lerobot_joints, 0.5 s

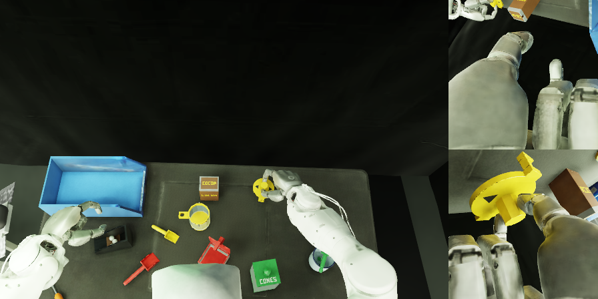R joints 83 -42 -19 65 -73 -11 -4, 583 -187 67, 13 48 -87, -97 26 -1, 22, tips -50 -80 194, -48 -110 194, -28 -80 96, -7 -84 89, 10 -90 78. L joints 95 -101 -17 122 -66 -8 -8, 395 310 255, 28 -58 -77, 90 43 0, 36, tips -46 71 196, -44 116 195, -26 77 97, -6 78 93, 13 85 83. Camera 68 -38 1311, 47 0 -88, 1 -100 1
{"right_j1.pos": 83.2, "right_j2.pos": -42.2, "right_j3.pos": -18.9, "right_j4.pos": 64.8, "right_j5.pos": -72.7, "right_j6.pos": -11.3, "right_j7.pos": -4.2, "right_grip.pos": 23, "right_thumb_x.pos": -49.6, "right_thumb_y.pos": -80.2, "right_thumb_z.pos": 193.9, "right_index_x.pos": -48.3, "right_index_y.pos": -109.8, "right_index_z.pos": 194.0, "right_middle_x.pos": -27.6, "right_middle_y.pos": -79.7, "right_middle_z.pos": 96.4, "right_ring_x.pos": -7.1, "right_ring_y.pos": -83.6, "right_ring_z.pos": 89.0, "right_little_x.pos": 10.1, "right_little_y.pos": -90.0, "right_little_z.pos": 78.4, "left_j1.pos": 94.7, "left_j2.pos": -100.8, "left_j3.pos": -17.1, "left_j4.pos": 122.3, "left_j5.pos": -65.7, "left_j6.pos": -8.2, "left_j7.pos": -8.3, "left_grip.pos": 37, "left_thumb_x.pos": -45.6, "left_thumb_y.pos": 71.2, "left_thumb_z.pos": 196.0, "left_index_x.pos": -43.6, "left_index_y.pos": 115.7, "left_index_z.pos": 195.5, "left_middle_x.pos": -25.5, "left_middle_y.pos": 77.1, "left_middle_z.pos": 97.0, "left_ring_x.pos": -6.1, "left_ring_y.pos": 78.5, "left_ring_z.pos": 92.8, "left_little_x.pos": 12.9, "left_little_y.pos": 84.8, "left_little_z.pos": 83.2}

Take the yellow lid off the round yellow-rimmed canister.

{"right_j1.pos": 81.0, "right_j2.pos": -40.4, "right_j3.pos": -18.9, "right_j4.pos": 61.7, "right_j5.pos": -72.7, "right_j6.pos": -13.0, "right_j7.pos": -2.7, "right_grip.pos": 9, "right_thumb_x.pos": -49.6, "right_thumb_y.pos": -80.0, "right_thumb_z.pos": 193.9, "right_index_x.pos": -48.2, "right_index_y.pos": -109.6, "right_index_z.pos": 194.0, "right_middle_x.pos": -27.6, "right_middle_y.pos": -79.7, "right_middle_z.pos": 96.4, "right_ring_x.pos": -7.1, "right_ring_y.pos": -83.6, "right_ring_z.pos": 89.0, "right_little_x.pos": 10.1, "right_little_y.pos": -90.0, "right_little_z.pos": 78.4, "left_j1.pos": 94.7, "left_j2.pos": -100.7, "left_j3.pos": -17.1, "left_j4.pos": 122.2, "left_j5.pos": -65.6, "left_j6.pos": -8.2, "left_j7.pos": -8.3, "left_grip.pos": 39, "left_thumb_x.pos": -45.4, "left_thumb_y.pos": 71.6, "left_thumb_z.pos": 195.8, "left_index_x.pos": -43.4, "left_index_y.pos": 115.2, "left_index_z.pos": 195.3, "left_middle_x.pos": -25.5, "left_middle_y.pos": 77.1, "left_middle_z.pos": 97.0, "left_ring_x.pos": -6.1, "left_ring_y.pos": 78.5, "left_ring_z.pos": 92.8, "left_little_x.pos": 12.9, "left_little_y.pos": 84.8, "left_little_z.pos": 83.2}
